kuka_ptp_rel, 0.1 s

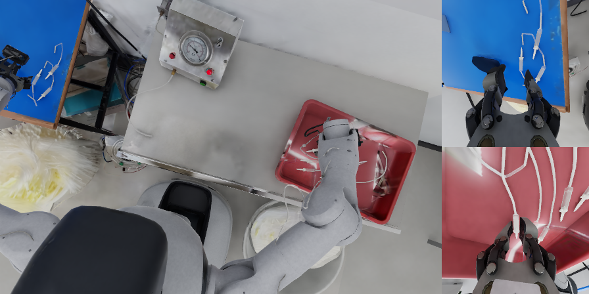R joints 22 -56 -80 -57 107 43 23, 451 -504 29, -6 -19 -98, -92 -36 12, 14. L joints 34 -8 -18 -68 30 -12 -31, 426 698 102, 47 31 -82, -18 -88 -44, 35. Camera 289 -120 1092, 6 1 -100, 25 -97 0

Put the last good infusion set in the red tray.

R: PTP_REL {A1 0.35, A2 0.04, A3 -0.11, A4 -0.25, A5 -0.05, A6 0.09, A7 0.02}
R: GRIP(35.7)
L: GRIP(35.8)
